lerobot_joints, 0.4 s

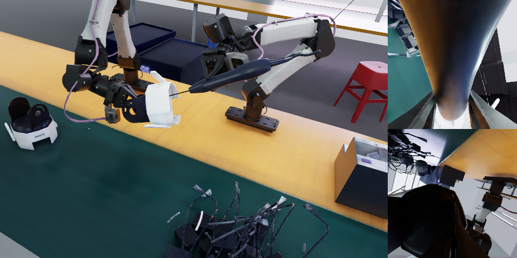R joints 18 109 68 -25 -72 95, 311 -8 158, -18 94 -29, -91 -27 -32, 3. L joints -55 44 33 -19 -61 -96, 244 187 259, 96 16 -24, 28 -31 91, 35. Camera 881 421 580, -75 -32 -58, -44 90 7
{"right_j1.pos": 18.4, "right_j2.pos": 109.1, "right_j3.pos": 67.8, "right_j4.pos": -25.3, "right_j5.pos": -71.7, "right_j6.pos": 94.9, "right_grip.pos": 3, "left_j1.pos": -54.9, "left_j2.pos": 43.8, "left_j3.pos": 32.7, "left_j4.pos": -18.8, "left_j5.pos": -61.3, "left_j6.pos": -96.2, "left_grip.pos": 39}

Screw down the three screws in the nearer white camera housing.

{"right_j1.pos": 18.2, "right_j2.pos": 108.6, "right_j3.pos": 66.8, "right_j4.pos": -23.3, "right_j5.pos": -70.8, "right_j6.pos": 96.9, "right_grip.pos": 0, "left_j1.pos": -54.8, "left_j2.pos": 43.6, "left_j3.pos": 32.8, "left_j4.pos": -19.6, "left_j5.pos": -60.4, "left_j6.pos": -95.6, "left_grip.pos": 0}
